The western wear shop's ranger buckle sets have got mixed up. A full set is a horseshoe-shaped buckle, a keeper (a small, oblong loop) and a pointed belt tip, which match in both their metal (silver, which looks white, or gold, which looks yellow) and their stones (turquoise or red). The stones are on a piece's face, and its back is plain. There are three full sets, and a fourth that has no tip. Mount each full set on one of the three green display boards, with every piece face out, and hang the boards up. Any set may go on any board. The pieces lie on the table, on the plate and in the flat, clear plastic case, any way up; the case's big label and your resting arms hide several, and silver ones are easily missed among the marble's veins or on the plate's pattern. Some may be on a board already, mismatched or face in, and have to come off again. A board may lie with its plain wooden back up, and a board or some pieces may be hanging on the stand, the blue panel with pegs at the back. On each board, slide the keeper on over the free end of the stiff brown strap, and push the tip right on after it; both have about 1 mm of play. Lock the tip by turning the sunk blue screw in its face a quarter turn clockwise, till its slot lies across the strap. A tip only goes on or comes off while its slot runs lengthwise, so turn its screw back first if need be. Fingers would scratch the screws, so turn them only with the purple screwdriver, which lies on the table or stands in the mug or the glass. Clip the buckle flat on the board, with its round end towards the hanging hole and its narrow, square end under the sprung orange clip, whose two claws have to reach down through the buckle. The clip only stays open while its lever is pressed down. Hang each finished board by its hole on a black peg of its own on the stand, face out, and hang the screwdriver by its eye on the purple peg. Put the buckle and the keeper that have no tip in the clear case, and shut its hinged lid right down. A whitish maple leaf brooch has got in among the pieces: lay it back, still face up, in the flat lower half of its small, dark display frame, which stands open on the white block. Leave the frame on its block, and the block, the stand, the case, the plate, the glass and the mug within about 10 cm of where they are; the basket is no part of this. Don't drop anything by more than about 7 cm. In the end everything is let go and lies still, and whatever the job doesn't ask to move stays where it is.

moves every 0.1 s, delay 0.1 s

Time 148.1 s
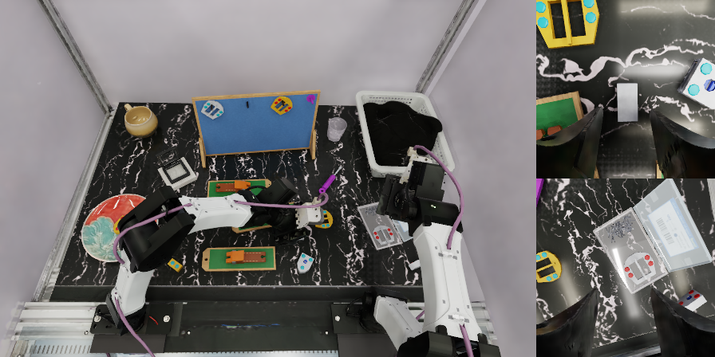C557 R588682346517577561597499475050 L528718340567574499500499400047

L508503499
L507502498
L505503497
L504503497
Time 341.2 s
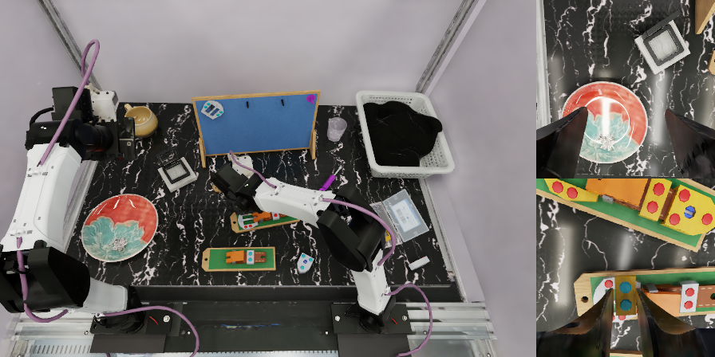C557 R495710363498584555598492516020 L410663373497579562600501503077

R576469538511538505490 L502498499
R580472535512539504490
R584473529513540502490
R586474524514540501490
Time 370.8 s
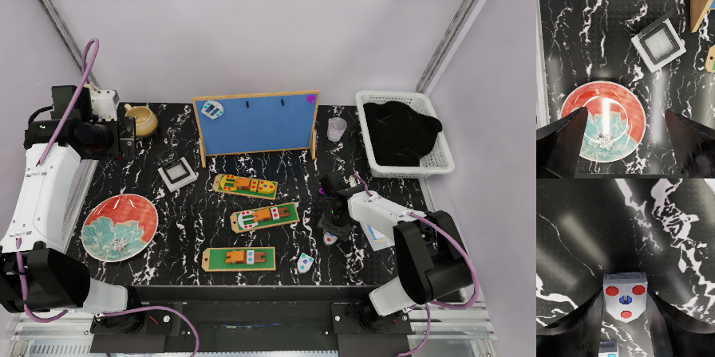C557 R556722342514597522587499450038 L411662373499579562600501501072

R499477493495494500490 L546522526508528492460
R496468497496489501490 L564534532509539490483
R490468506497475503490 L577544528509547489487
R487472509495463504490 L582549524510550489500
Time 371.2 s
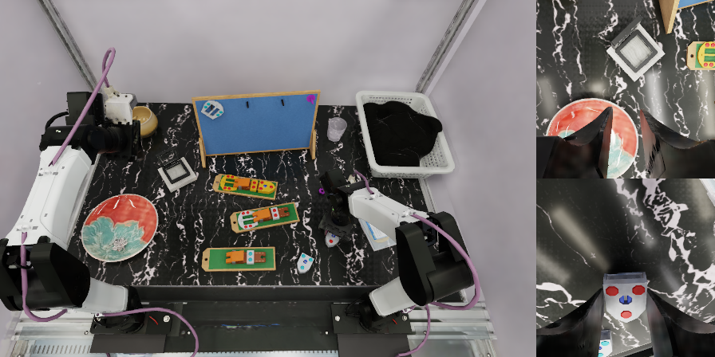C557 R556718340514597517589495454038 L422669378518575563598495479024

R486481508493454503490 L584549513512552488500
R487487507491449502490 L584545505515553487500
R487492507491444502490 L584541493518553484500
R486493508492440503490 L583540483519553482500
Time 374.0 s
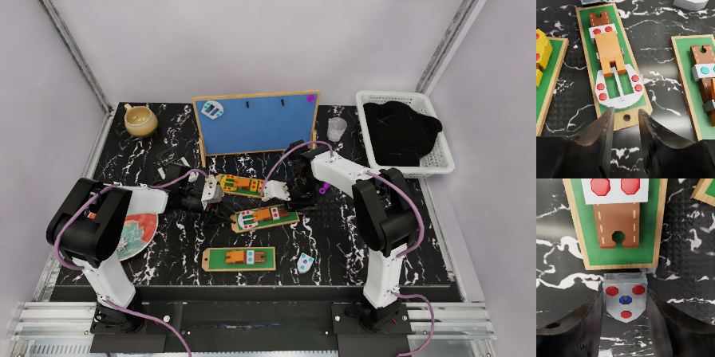C557 R532719362479598496481500598038 L482710352594532494494498400022

R496499500 L500499503
R498499501 L500499503
L500499503
L500499503
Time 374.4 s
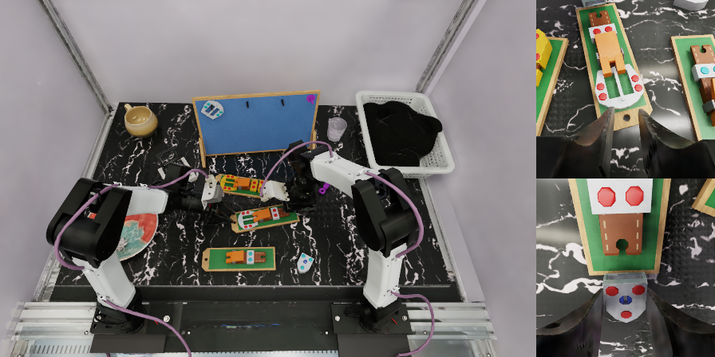C557 R531719361477597494480501598038 L482710352594532494494498400022

R500498502 L500499502
R500498502
R500498502
R500498502
R500499502
hold
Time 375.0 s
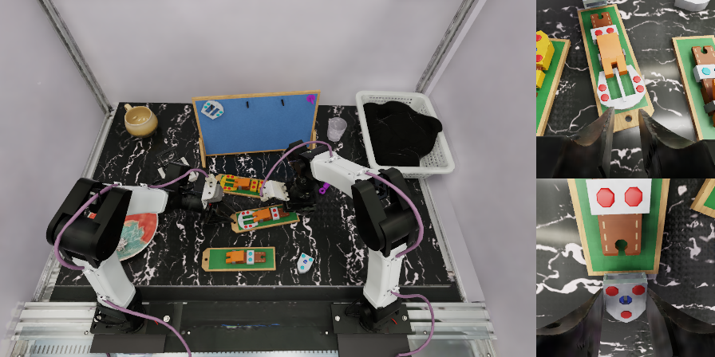C557 R531719362477597494480501598038 L482710352594532494494499400022

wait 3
R500500500501500501490 L500503502502499499500
R499501500 L501506504505499499500
R497501498502499502490 L500514504505499498500
R496502496 L498523500503499499500
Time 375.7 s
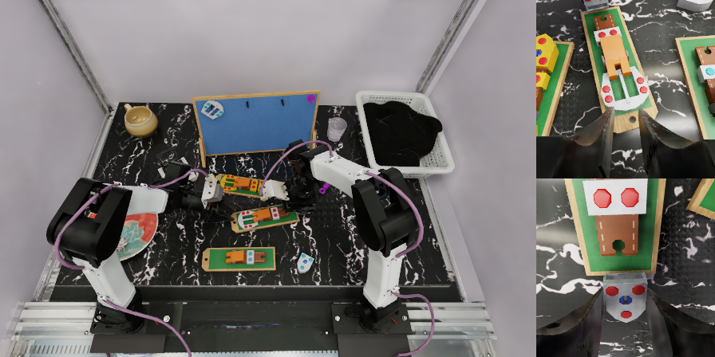C557 R530718362476597495480500598038 L482710354595532495494503400022

R495502494 L496528495499498501500
R494501492 L496526492497498502500
R494500492 L496518494498498502500
R494500492 L497514495498498502500
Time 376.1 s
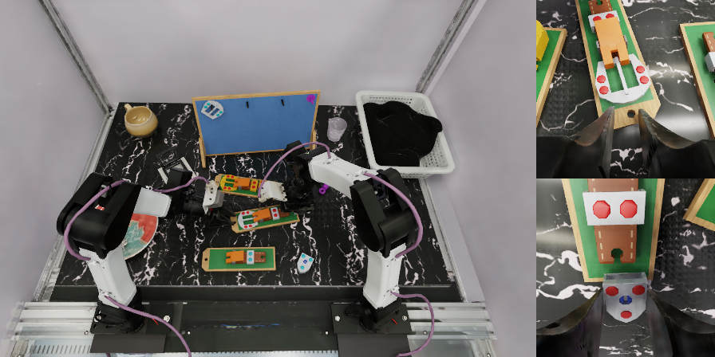C557 R528719362476597496478498598038 L482716353595532495494502400022

R495500493 L497512495498499502500
R497500493 L497512494497499502500
R499500494499503500490 L496512495497498502500
R500500495499503500490 L496512494497498503500
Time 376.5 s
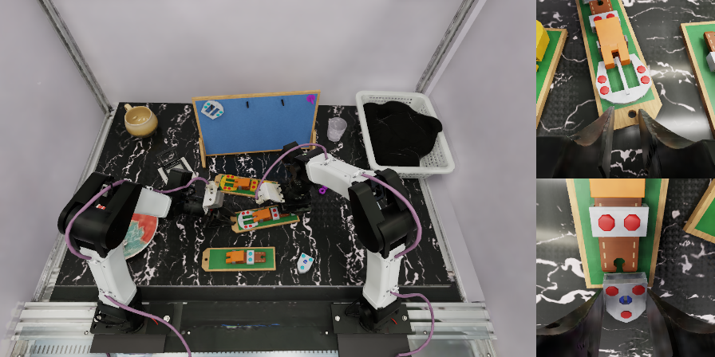C557 R527719362476597496477498597038 L482716353595531496494503400022

R501500495499503500490 L496512494497498503500
R501500495499503500490 L496512494497498503500
R501500496499503500490 L496512494497498503500
R501500496 L496512494496498503500
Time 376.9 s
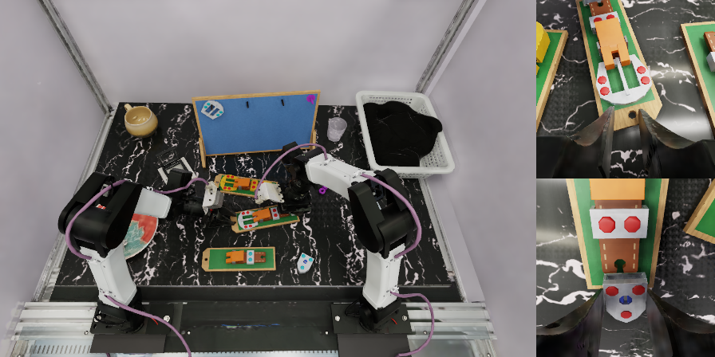C557 R526719361476597496478498597038 L482716353595530496494504400022

R501500496 L496512494496498503500
R501499497 L495512495495498504500
R500498499 L496512494496498504500
R500497500 L496512494495499504500
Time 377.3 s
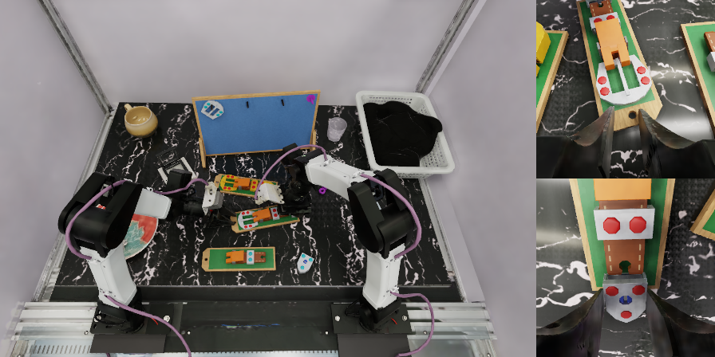C557 R527720360476597495480500598038 L482716353595530496494504400022

R500497500 L496512494495499504500
R500497500 L495512495495498504500
R499497501 L496512495495498504500
R499498501 L496512495495498504500
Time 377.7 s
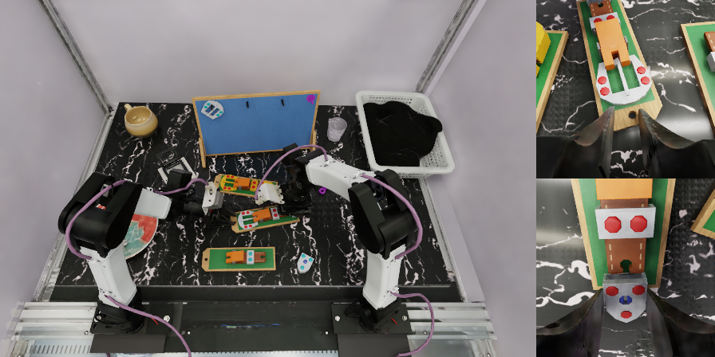C557 R527719360476597496480499598038 L482716353595530496494504400022

L496512494495499504500
L496512494495498504500
L496512494495498504500
L496512494495498504500
R498499500 L495512495495498504500
R496499500 L495512495495498504500
R495499500 L495512495495498504500
R495499500 L496512494495498504500
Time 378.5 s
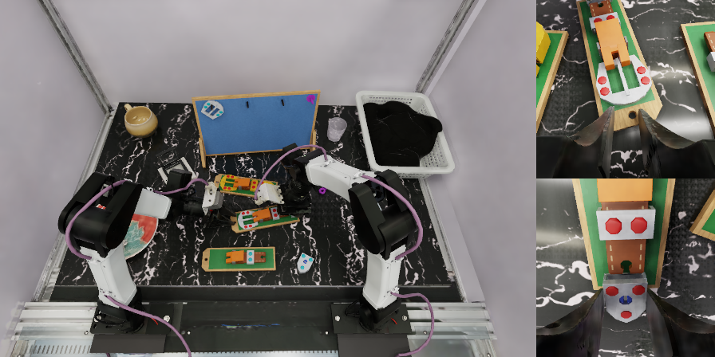C557 R526719360476597496479499598038 L482716353595530496494504400022

R496499501 L496512494495499504500
R497499502 L496512494495499504500
R498499503 L496512494495498504500
R498499503 L496512494495498504500
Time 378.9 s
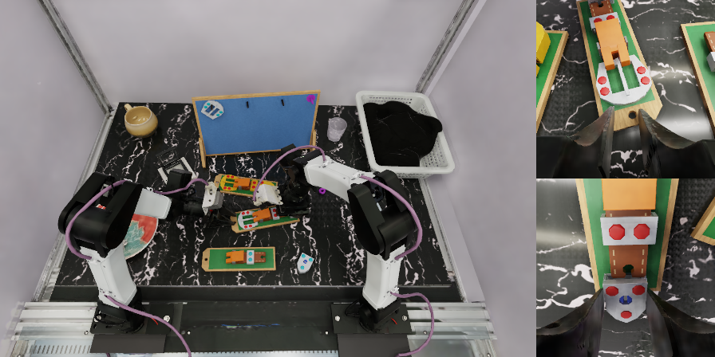C557 R526719359476597495479499598038 L482716353595530496494504400022

R498499503 L496512494495498504500
R498499503 L495512495495498504500
R498499503 L495512495495498504500
R498499503 L496512494495498504500
R498499503 L496512494495499504500
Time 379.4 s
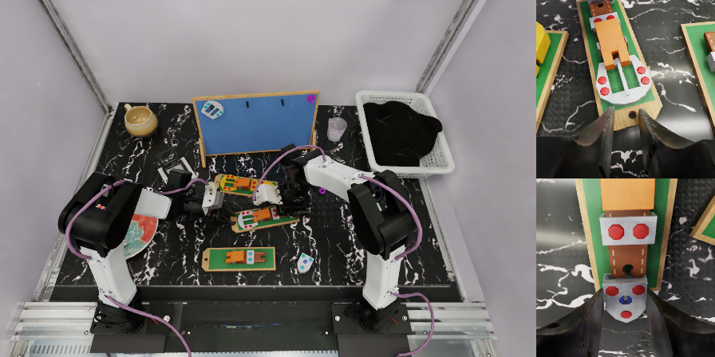C557 R525719360476597496480499598038 L482716353595530496494504400022

L496512494495499504500
R500502500 L495512495495498504500
R501502500 L496512495495498504500
L496512495495498504500
L496512494495498504500
L496512494495498504500
L496512494495499504500
L496512494495498504500
L496512495495498504500
L496512494495498504500
L495512495495498504500
L495512495495498504500
R500501499 L495512495495498504500
R499501499 L496512494495498504500
R498501499 L496512494495499504500
R496501499 L496512494495498504500
R494501498 L496512494495498504500
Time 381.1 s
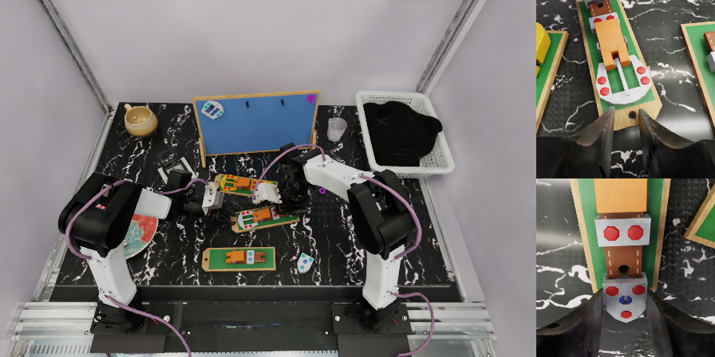C557 R525718360475597496480499598038 L482716353595530496494504400022

R492500497 L496512494495498504500
R490500497 L495512495495498504500
R490500497500500501490 L495512495495498504500
R492499498 L495512495495498504500
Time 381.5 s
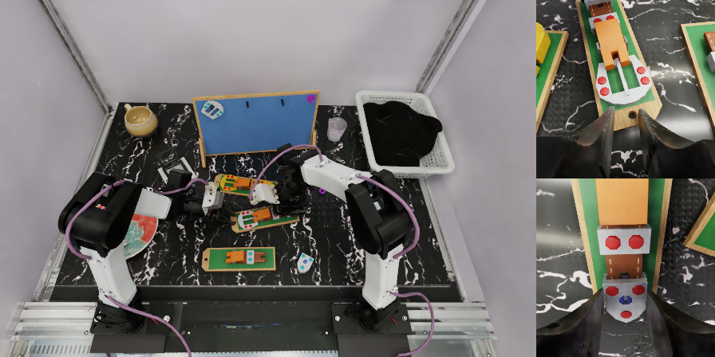C557 R523719360475597496479499598038 L482716353595530496494504400022

R492499498 L496512494495499504500
R490499499 L496512494495499504500
R488499498500500502490 L496511494495499504500
R488499498 L496511495496498504500
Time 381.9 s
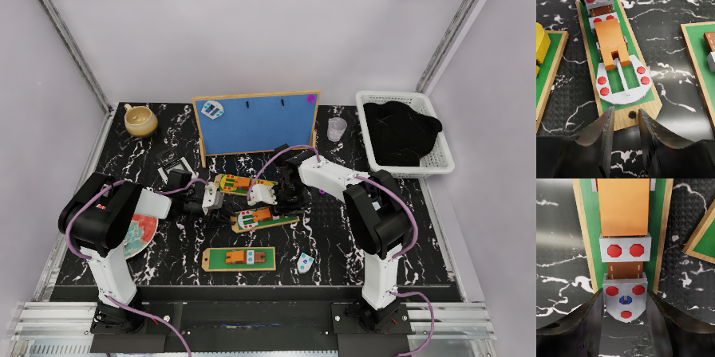C557 R521719359475597496479499598038 L482716353595530496494504400022

R488499498 L496511495496498504500
R489499499 L496511495496498504500
R489499499 L496511495496499504500
R490499498 L496511494495499504500
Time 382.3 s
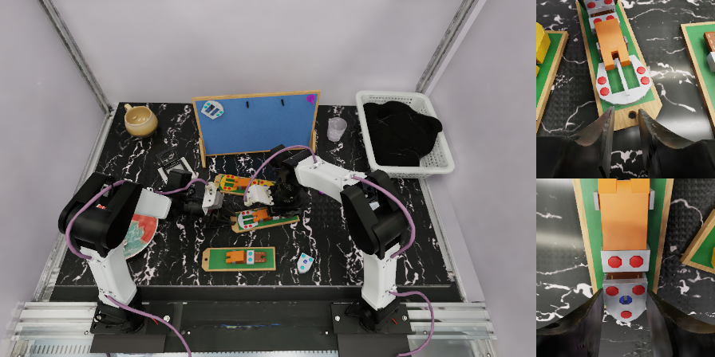C557 R519719359475597495478499598038 L482716353595530496494504400022

R493499499 L496511494495499503500
R494499499 L496511495496499503500
R495499500 L496511495496498503500
R495499500 L496511495496498504500
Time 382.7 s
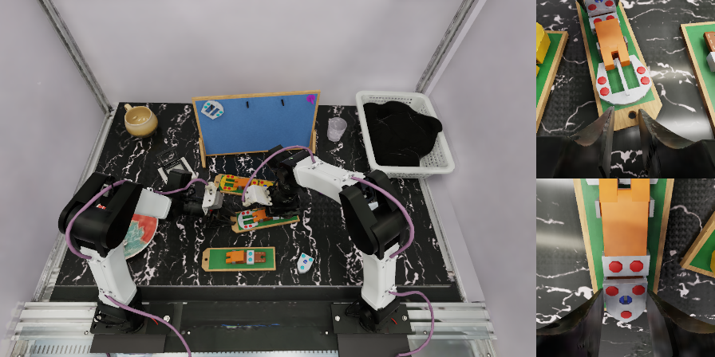C557 R518719359475597495478499598038 L482716353595530496494504400022

R495499500 L496511495496498504500
R495499500 L496512494495498504500
R495499500 L496511494495499504500
R495499500 L496511494495499504500
R495499500 L496511494495498504500
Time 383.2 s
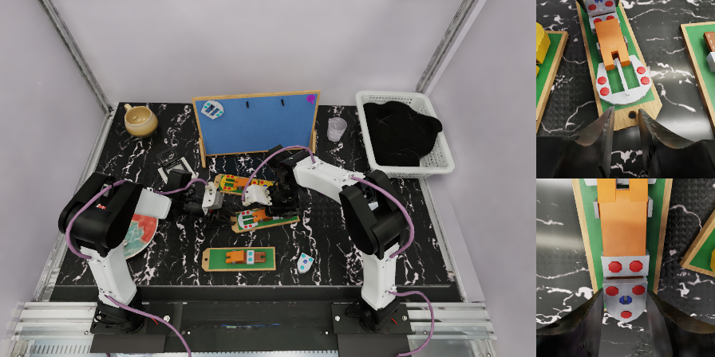C557 R518719359475597496479499598038 L482716353595530496494504400022

R496499500 L496511495496498504500
R496499500 L496511495496498504500
R496499500 L496511495496498504500
R496499500 L496511494495498504500
R496499500 L495511495495498504500
R499499500500500501517 L495511495495498504500
R503500501500500500517 L495511495495498504500
R503500501500500500515 L496511494495499504500
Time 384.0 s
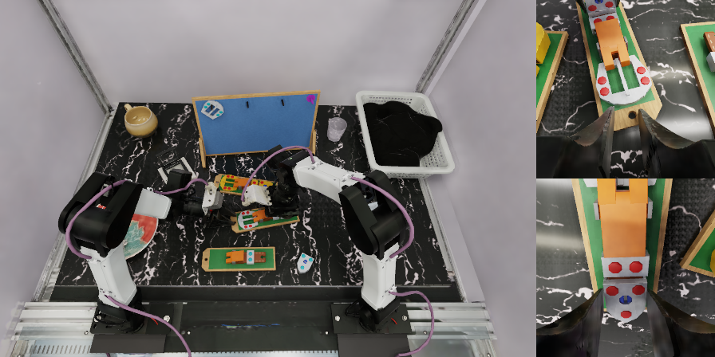C557 R517718358474596496479499598046 L482716353595530496494504400022

R512501502499502497500 L496511494495499504500
R516502502499503496500 L496511495496499503500
R517502502499503495500 L496511495496498504500
R519503501499503495500 L496511495496498504500
